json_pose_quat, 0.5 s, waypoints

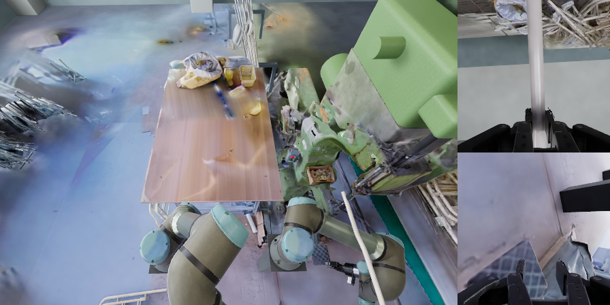R -14 -702 -527, 26 65 -71, 27 66 70, 40. L -261 -527 515, 1 -100 0, 100 1 6, 17. Camera -132 -12 1122, 54 0 -84, -1 -100 -1
{"right": {"position": [-0.014, -0.702, -0.527], "rotation": [0.072, 0.178, 0.908, 0.373], "gripper": 0.040}, "left": {"position": [-0.261, -0.527, 0.515], "rotation": [0.517, 0.513, 0.486, -0.482], "gripper": 0.017}}

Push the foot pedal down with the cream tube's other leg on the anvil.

{"right": {"position": [-0.014, -0.700, -0.528], "rotation": [0.073, 0.178, 0.907, 0.374]}, "left": {"position": [-0.261, -0.526, 0.539], "rotation": [0.515, 0.512, 0.488, -0.484], "gripper": 0.000}}
